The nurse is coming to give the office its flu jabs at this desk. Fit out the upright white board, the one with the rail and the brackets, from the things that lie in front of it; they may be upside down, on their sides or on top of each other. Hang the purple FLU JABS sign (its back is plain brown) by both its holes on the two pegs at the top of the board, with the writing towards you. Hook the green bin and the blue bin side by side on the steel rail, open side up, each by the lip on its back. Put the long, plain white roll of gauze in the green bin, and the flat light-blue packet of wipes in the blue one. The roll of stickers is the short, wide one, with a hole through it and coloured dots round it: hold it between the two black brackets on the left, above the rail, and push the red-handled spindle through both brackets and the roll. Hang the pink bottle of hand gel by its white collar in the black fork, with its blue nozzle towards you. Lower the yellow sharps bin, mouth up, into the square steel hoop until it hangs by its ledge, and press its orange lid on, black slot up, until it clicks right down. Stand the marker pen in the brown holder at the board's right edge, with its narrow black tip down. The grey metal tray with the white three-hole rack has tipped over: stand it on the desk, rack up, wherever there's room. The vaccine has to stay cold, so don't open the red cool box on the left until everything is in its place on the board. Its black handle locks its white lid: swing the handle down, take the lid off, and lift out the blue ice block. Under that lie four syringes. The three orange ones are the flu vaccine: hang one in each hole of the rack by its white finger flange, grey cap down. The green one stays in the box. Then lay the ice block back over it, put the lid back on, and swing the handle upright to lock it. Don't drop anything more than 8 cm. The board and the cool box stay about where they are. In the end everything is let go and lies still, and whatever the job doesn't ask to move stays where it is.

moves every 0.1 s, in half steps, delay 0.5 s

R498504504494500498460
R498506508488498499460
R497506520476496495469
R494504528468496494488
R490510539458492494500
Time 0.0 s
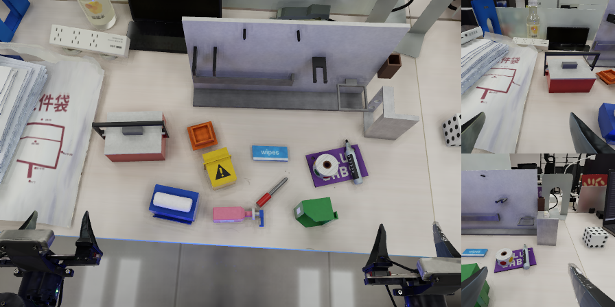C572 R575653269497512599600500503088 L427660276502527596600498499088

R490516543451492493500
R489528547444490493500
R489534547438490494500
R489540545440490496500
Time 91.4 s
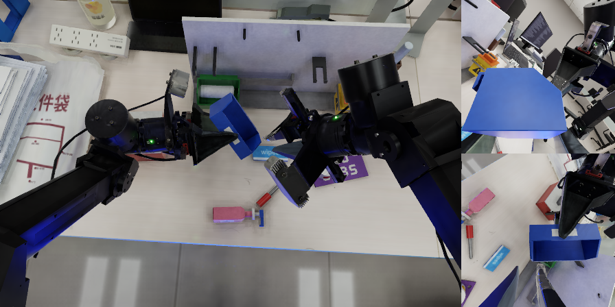C572 R518637299436575516444440557021 L504638307600498506502429429054

R491520511
R496512506
R498510504
R500510504
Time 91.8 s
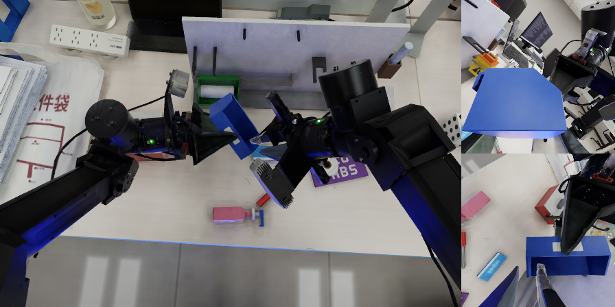C572 R512641299435575515443440556021 L504638307600498506502429430054

R500510504
R500510504
R500508502
R500504502
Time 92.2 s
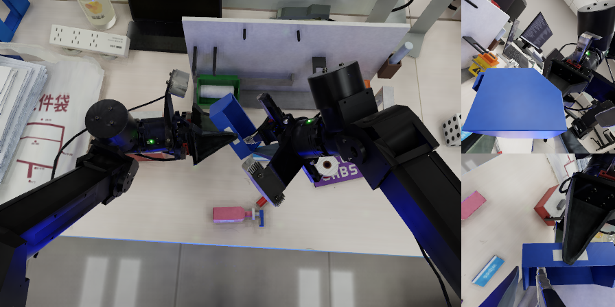C572 R511643300435575515444440556021 L504638307600498506502429430054

hold
hold
hold
R500500500500500502479
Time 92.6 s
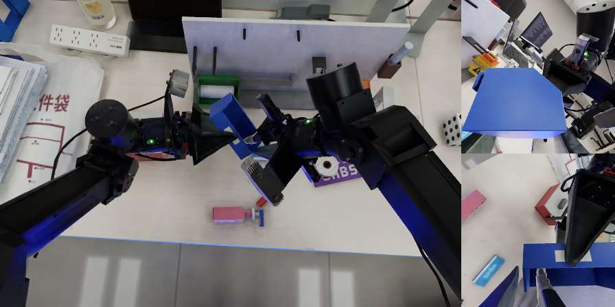C572 R511644300436575515443440556021 L504638307600498506502429430054

R500500500500500500479
R500500500500500500491
hold
hold
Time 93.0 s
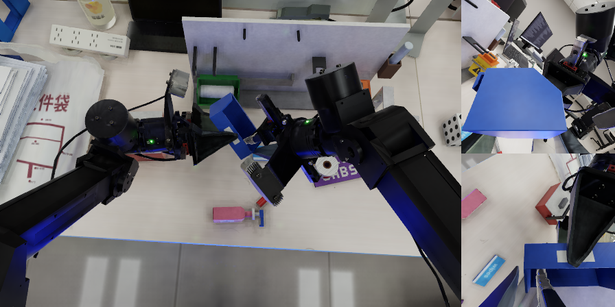C572 R511644301436575516443440557021 L504638307600498506502429430054

hold
hold
hold
hold
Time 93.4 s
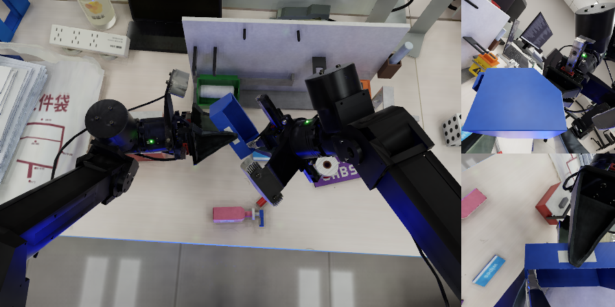C572 R511644301436575516443440557002 L504638307600498506502429430054

hold
L500500500500500500516
L500500500500500500515
L490500499500500500511
L482502499
R502496502502500500499 L464502498
R504496502504500498499 L448500497
R515490513517496487499 L427498492502490502500
R525484523529494474499 L413498487504482504500
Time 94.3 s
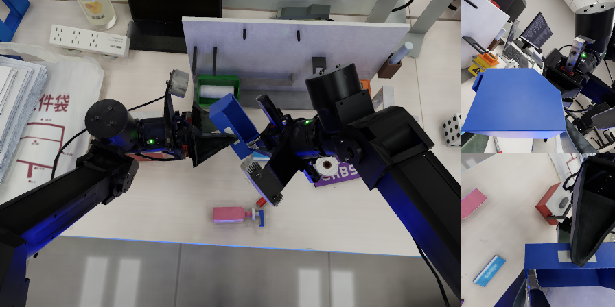C572 R511644301436575516443440557002 L504638307600497505502429429067

R540480538548488457499 L399496478510464507500
R553484543557484443499 L390498470511452511500
R561498555562482430499 L394502464513442519500
R564510560562482424499 L396508464512436525500
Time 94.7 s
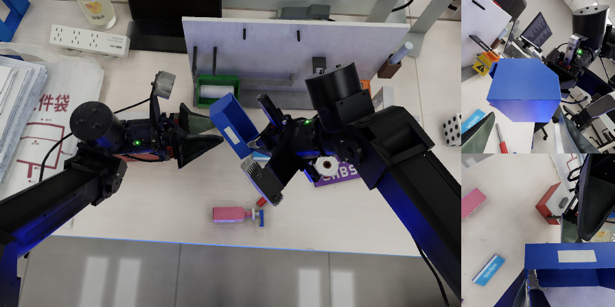C572 R512644301438577517441440555002 L495639306600498507503429430067

R560536571556482423499 L404514462510438533500
R557554577548484425499 L408518463506440538500
R547572577536490438499 L409524459501442546500
R538584572529494450499 L405528455495442550500
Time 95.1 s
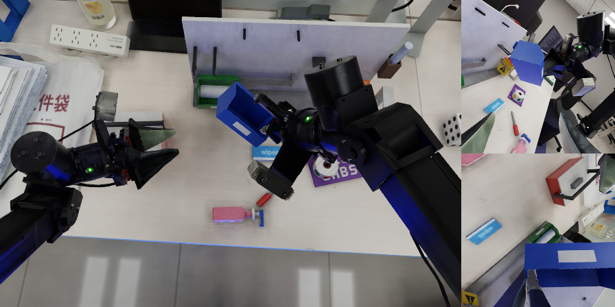C572 R520642309461584538419449529002 L475636299594502534527435429067

R526576563520496467499 L401532450489442559500
R519564557515498477499 L395532444484442565500
R513546553511500487499 L401528444482450563500
R513536549508502492499 L409528445479458559500
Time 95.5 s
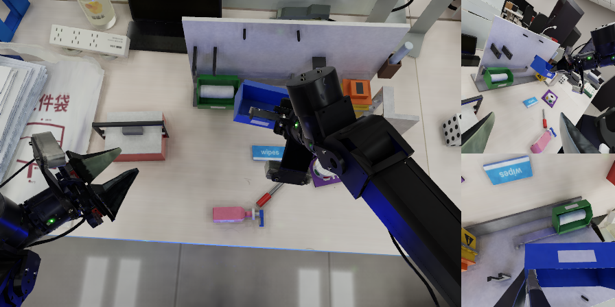C572 R529652321492581559402484508002 L458635291572516567565451442067

R511518543506504496499 L438524462480474541500
R508506540506504496499 L461518476486484527500
R508498528506502498499 L481512487491492513500
R507500518 L490508495496496506500
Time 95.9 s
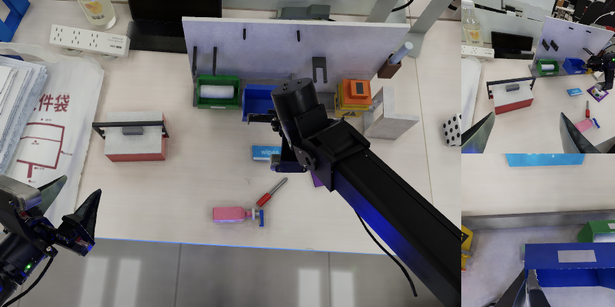C572 R532666331501576565400499504002 L441636280535539585594480471067

R507498510 L496504498
R504496508 L498504498
R504496506 L496504500
R504496506 L496506500
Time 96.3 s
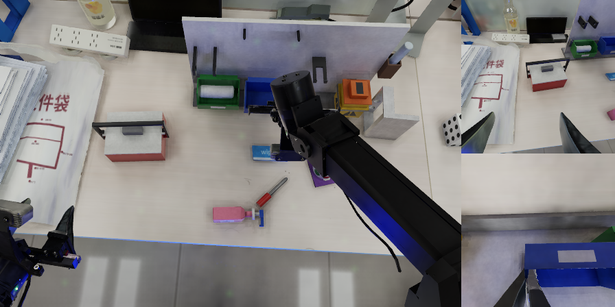C572 R533670337503575566400500504002 L433638275515550585599497484067

R504498506 L498506500
R504498504 L498504500
R504498504
R504498502
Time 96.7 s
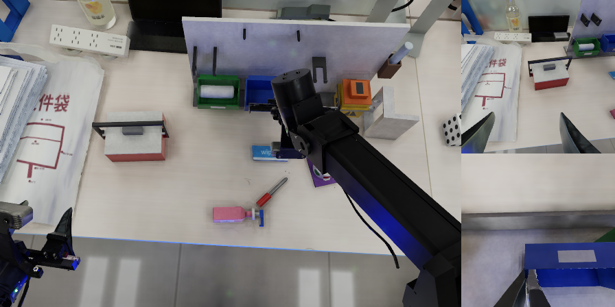C572 R533670338503575566400500504002 L433638275515550585599498484067

R504498502
hold
hold
hold
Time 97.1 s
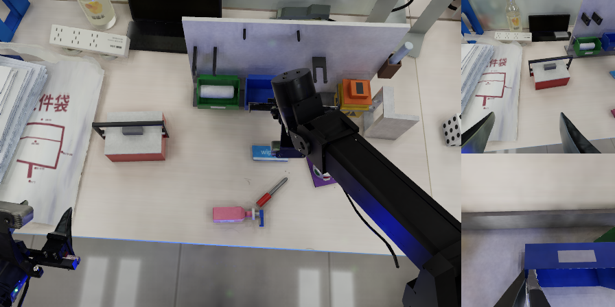C572 R533669338503575566400500504002 L432639275515551585599498484067

hold
R500504504
R501506510
R501508512
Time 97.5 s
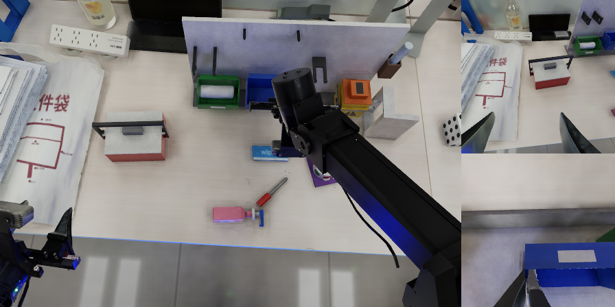C572 R534669339504574567400501505002 L432639275515551585599498484067

R498512508
R498514504
R498516502
R498518500
R500518500
R500512500
R500504500
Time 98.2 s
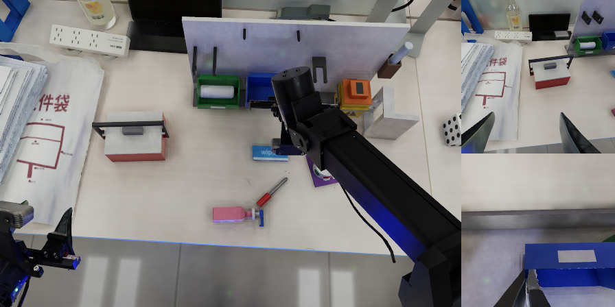C572 R534671340504574567400501505002 L432639275515551585599498484067

hold
R500504498
R500504498
hold
